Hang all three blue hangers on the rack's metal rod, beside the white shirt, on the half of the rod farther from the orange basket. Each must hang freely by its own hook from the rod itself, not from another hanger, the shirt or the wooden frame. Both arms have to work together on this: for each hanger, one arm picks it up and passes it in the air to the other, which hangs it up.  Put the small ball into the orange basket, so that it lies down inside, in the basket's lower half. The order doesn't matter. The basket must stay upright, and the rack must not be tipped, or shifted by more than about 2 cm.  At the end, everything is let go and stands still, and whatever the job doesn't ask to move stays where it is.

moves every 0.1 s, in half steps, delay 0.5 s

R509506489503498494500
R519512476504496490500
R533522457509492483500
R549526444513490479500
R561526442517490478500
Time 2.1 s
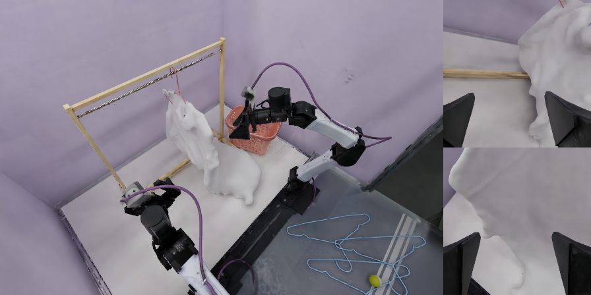C551 R508650394404525509516526595089 L447662339459511590578452541088

R568524446519490476500
R570524452519490476495
R569524456519488476495
R570522458519486479494
R570520458517484481500
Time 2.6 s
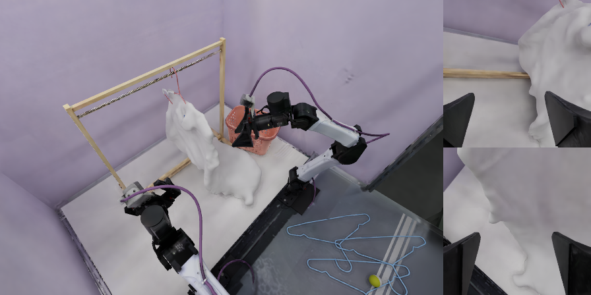C551 R511655386406534503511523597089 L447662339459511590578452541088

R569520459516482482500
R567518457513480482500
R564520457510478482500
R563520456510478482500
R563520456507478482500
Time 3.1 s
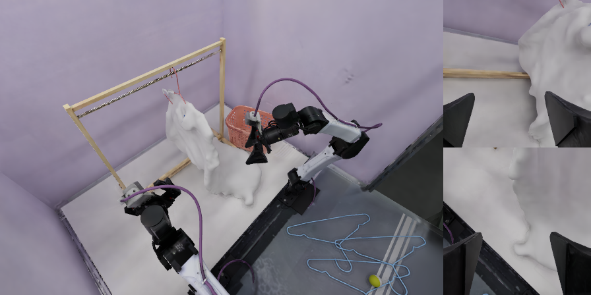C551 R523663372414550493500513599083 L447662339459511590578452541088

R563522453507478482500
R562522455507478482494
R559524454509476480494
R557528456510476479495
R556530454512476478500
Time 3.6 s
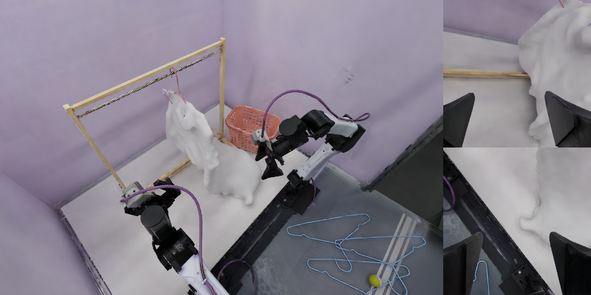C551 R535671360425563481481507598083 L447662339459511590578452541088

R559530454513476479500
R560528453513476479500
R562528455515476480500
R560528456516476482500
R562526455514476483495
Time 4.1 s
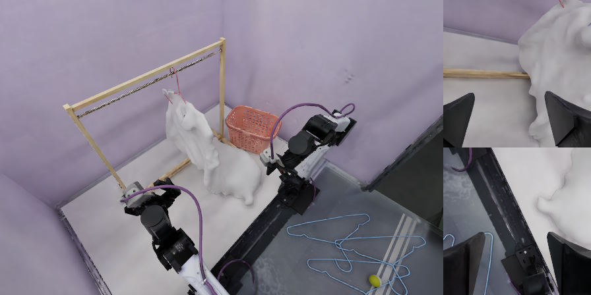C551 R546677349438572470462506592077 L447662339459511590578452541088

R563526456516476485495
R563526456516476485495
R566526456516476485500
R566526456517476486500
R569524456517474486500
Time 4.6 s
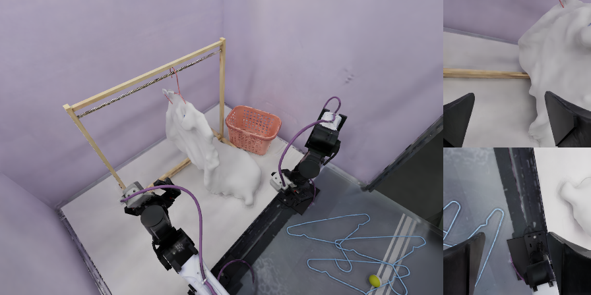C551 R559684338457583465444505582077 L447662339459511590578452541088

R570522455516474488500
R570518455514474489500
R572518456513474490500
R572518456514474492500
R572520456513474493500
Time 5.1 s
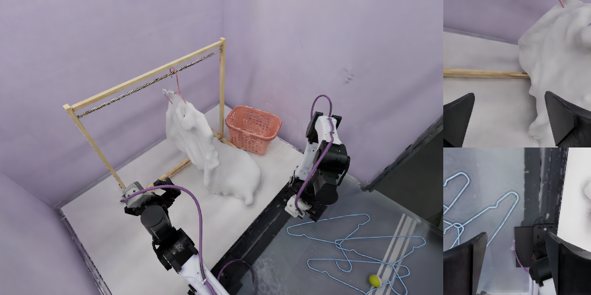C551 R572691328472590468428502570071 L447662339459511590578452541088

R572520453513474493500
R572522456511476495500
R573520452509474495500
R573522452506474494500
R573520449504474496500
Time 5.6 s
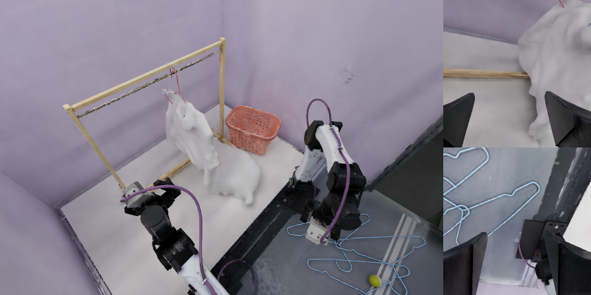C551 R587699318484596476415499552071 L447662339459511590578452541088

R573522449503472497500
R573522449503472497500
R573524449500470497500
R573524449500470497500
R573522449497468497500
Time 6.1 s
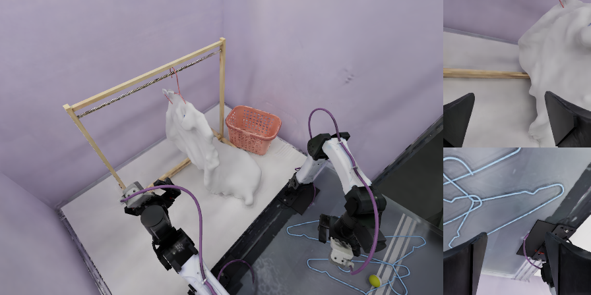C551 R601706311491598484407498536071 L447662339459511590578452541088

R576522449497468497500
R576522449496468496500
R576522449494468497500
R577524448493468496500
R579524449492466497500
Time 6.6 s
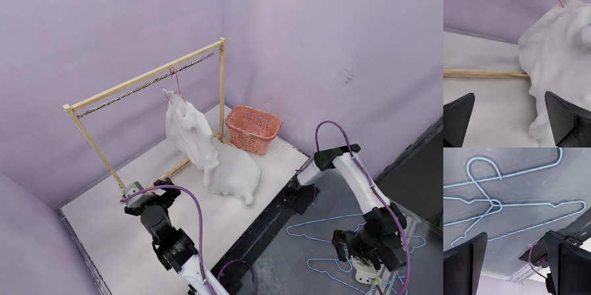C551 R614714303495599486402498519071 L447662339459511590578452541088

R579524449490466496500
R579524449490466496500
R556512463492476497500
R552512467492478497500
R547510471492480497500
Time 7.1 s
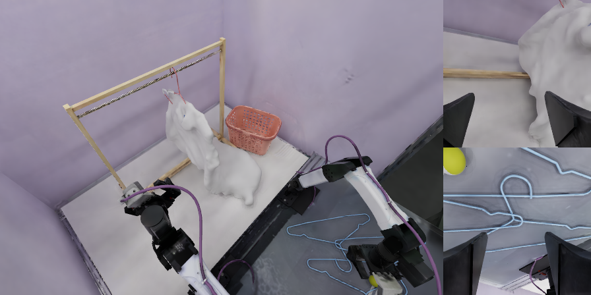C551 R628721294499599485400499500071 L447662339459511590578452541088

R549510470490480496500
R542508474492484497500
R536508479493486498500
R530506479493488498500
R529506481493488498500
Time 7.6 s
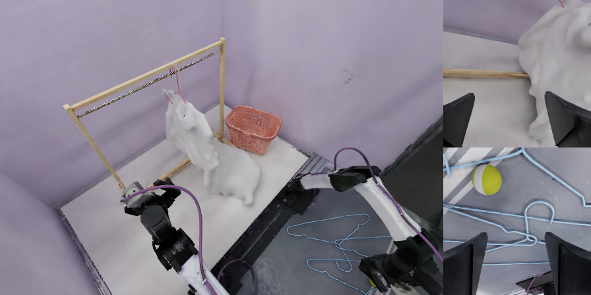C551 R639726288503598482401501486071 L447662339459511590578452541088

R527506482494488497500
R526506484494490497500
R526504484494490497500
R526504484494492497500
R526504486496492499500
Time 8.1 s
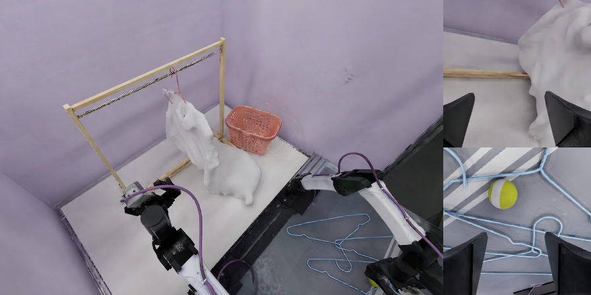C551 R644730285506598480402501478071 L447662339459511590578452541088

R523500489496492499500
R519496490496494499500
R514492492496494499500
R511490492
R510492493
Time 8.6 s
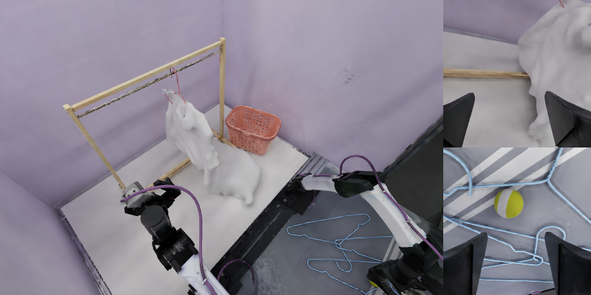C551 R647733283507597478404501474071 L447662339459511590578452541088

R511492495
R510492496
R509496497
hold
hold
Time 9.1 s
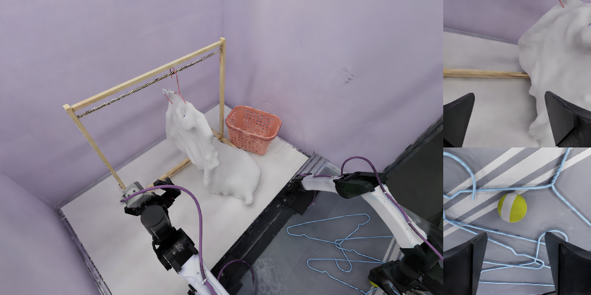C551 R648734282508597477404501472071 L447662339459511590578452541088

R496504504
R497500503
R497500503
R497500503
R497500503
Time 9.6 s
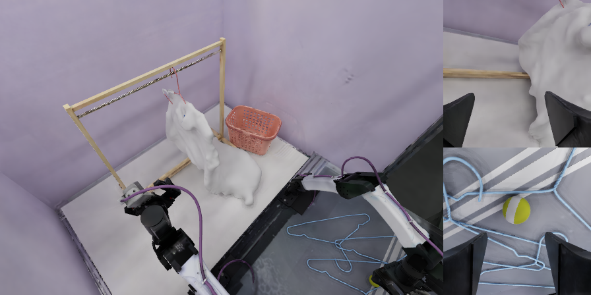C551 R650732281509597476405501470071 L447662339459511590578452541088

R497500503
R497500503
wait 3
R500518494
R503536489
R503556489
R502574490
R500578494
R500572494
R502558490
R502548490
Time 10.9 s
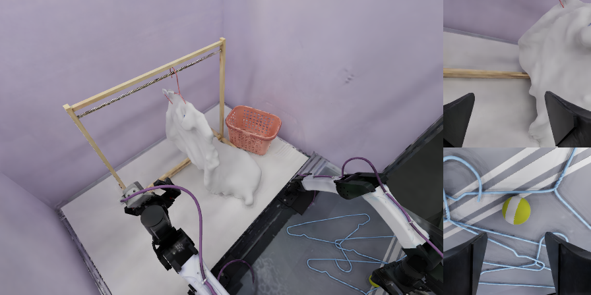C551 R650734281509597476405501470071 L447662339459511590578452541088

R502540490
R502534493
R499528496499500499487
R496524499500502500487
R496520499500502500490
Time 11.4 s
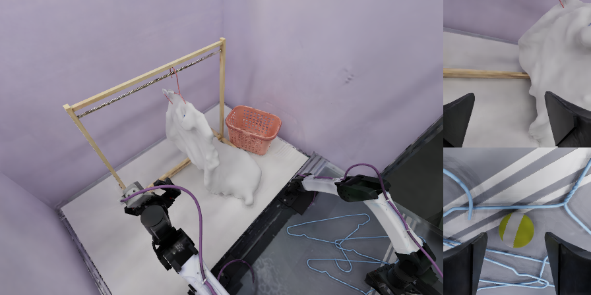C551 R650744281508597478405501470071 L447662339459511590578452541088

R497518500
R496518501
R496518501
R496516501501500501460
R497510500500500500460
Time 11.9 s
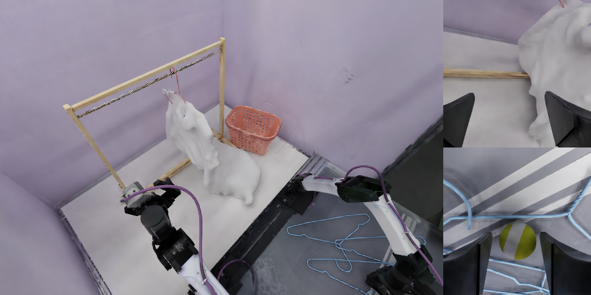C551 R651747280509597476405502470059 L447662339459511590578452541088

R500504500500500500460
R497504500501500501466
R500504500500500500466
R497504500500500500466
R500504500
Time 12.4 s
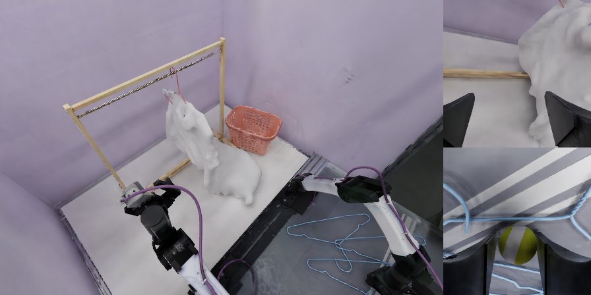C551 R651749280509597477405502470041 L447662339459511590578452541088

R499504501
R500494500
R499482501
R500452500
R500424500
R500388500
R501360496
R499386501
R493422510
R488458520
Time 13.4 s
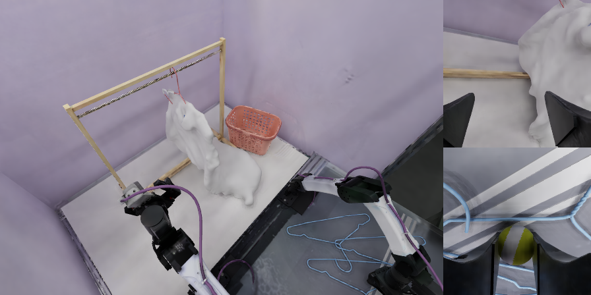C551 R651748281509597477405502470035 L447662339459511590578452541088

R491466517
R496466507
R497464503
R499466499
R503468497
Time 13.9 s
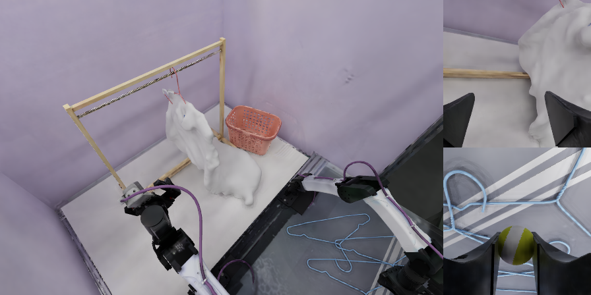C551 R652734279510597476405502470035 L447662339459511590578452541088

R503476497
R501480499
R500484497
R500484497
R501488499
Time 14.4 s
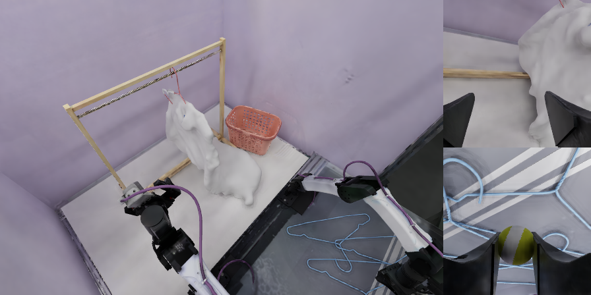C551 R651733281508597479405501470035 L447662339459511590578452541088

R501496499
hold
R500506497
R501506499
R501506499
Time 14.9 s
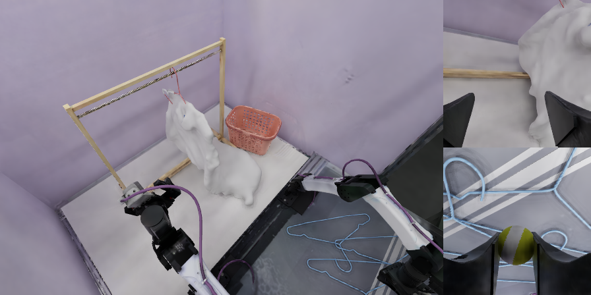C551 R651730280509597477405502470035 L447662339459511590578452541088

R501506499
R500506497
R501506499
R501506499
R501506499
R499506499
R500506500
R490498510504504499490
R480492519507508496490
R461480537513516490490
R444468557517522486490
R432454568517528483490
R432446574517528481490
R436450578519528482490
R438462582520526483490
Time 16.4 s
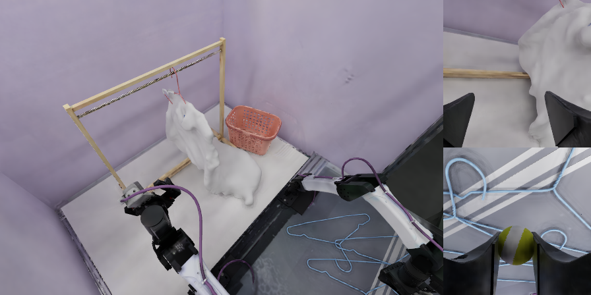C551 R650730281510597477404503471035 L447662339459511590578452541088

R438472582522526485490
R438476585522526485490
R436474584520528486490
R436474584519528485490
R438476585517528486490
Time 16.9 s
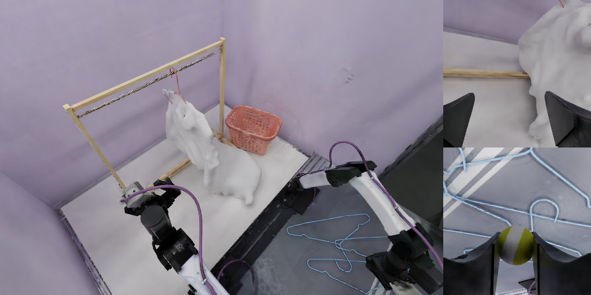C551 R638721289515597481402513486035 L447662339459511590578452541088

R436480586517526486490
R439484587516526488490
R439486587516526488490
R440490588514526489490
R440492588513526490490
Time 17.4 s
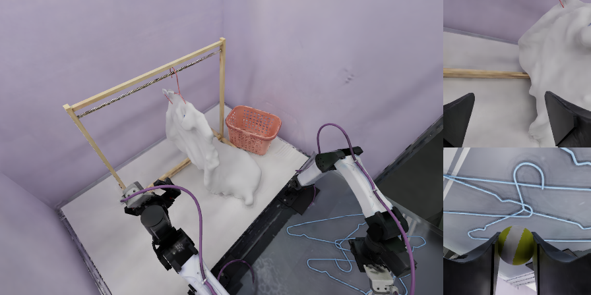C551 R625714300520596483402521504035 L447662339459511590578452541088

R442498589511526492490
R443500588510526493490
R446502588509526495490
R446504588507524496490
R446508588506524497490
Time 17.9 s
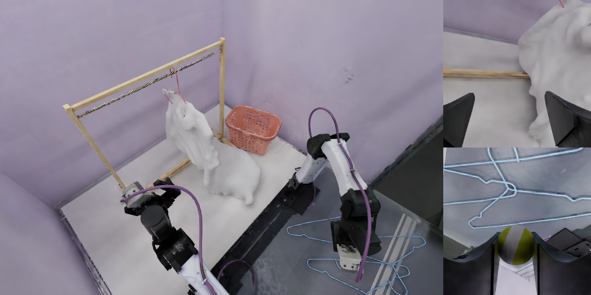C551 R611708311523595480406527522035 L447662339459511590578452541088

R446512588504524499490
R449514588504524501490
R450516587506524503490
R452518585506524506490
R450520587505524509490
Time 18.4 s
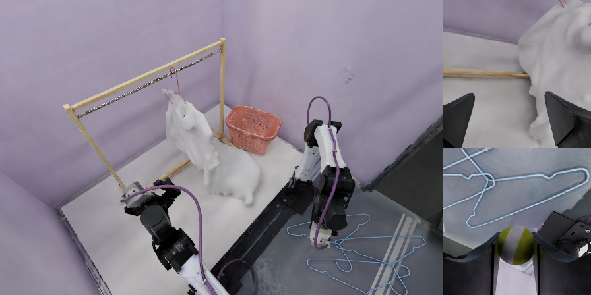C551 R599705322519595474412529539035 L447662339459511590578452541088

R452522588507524513490
R453522590508526514490
R454520591512526516490
R454520591514528517490
R456518592519528517490
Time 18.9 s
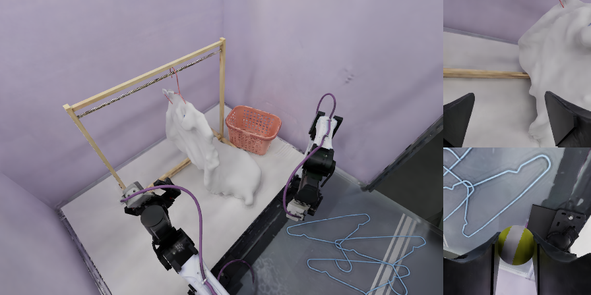C551 R585704337507593464422528557035 L447662339459511590578452541088

R460516594519528517490
R464512595524528516490
R468510597525528515490
R474506597527528510490
R477500597528530509490
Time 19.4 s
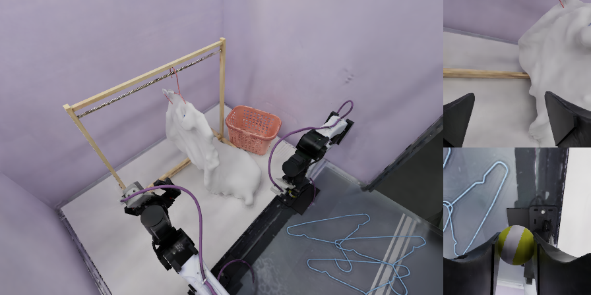C551 R573703351485591462435520573035 L447662339459511590578452541088

R481492596528530506490
R484482593528528506490
R487472593527528505490
R487468593525528503490
R490468593523528498490
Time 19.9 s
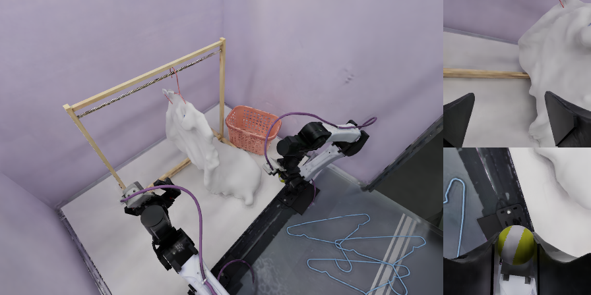C551 R564701368463590476454504589035 L447662339459511590578452541088

R491468592520528495490
R490470590517526492490
R491472589514524489490
R490474587510522490490
R488474589507522490490
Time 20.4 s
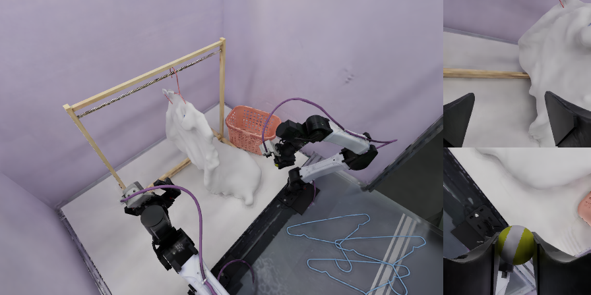C551 R560696386452588499479489597035 L447662339459511590578452541088

R487480590503522492490
R483482589500520494490
R481488590496518496490
R477488589494516500490
R471494591493514504490
